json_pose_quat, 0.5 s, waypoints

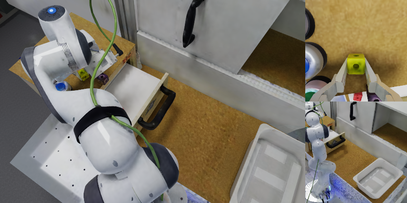R 250 493 257, 2 11 -99, 98 -18 0, 33. Camera 6 -1 954, 37 23 -90, 52 -86 0
{"arm": {"position": [0.250, 0.493, 0.257], "rotation": [0.034, -0.768, -0.638, -0.043], "gripper": 0.033}}

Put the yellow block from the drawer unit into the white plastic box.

{"arm": {"position": [0.254, 0.481, 0.309], "rotation": [0.035, -0.768, -0.638, -0.040], "gripper": 0.000}}
